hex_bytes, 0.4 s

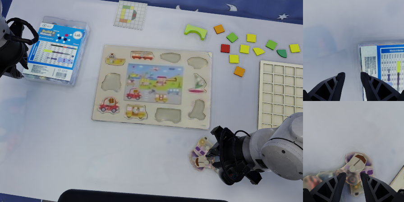R 155 749 115, -37 93 3, -63 -28 72, 25. L -315 690 322, 0 100 0, 25 0 97, 24. Camera 794, 0 94 33, 100 0 0

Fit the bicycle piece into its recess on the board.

86680A89E7DD7F17EDB41800800800800800800B6B
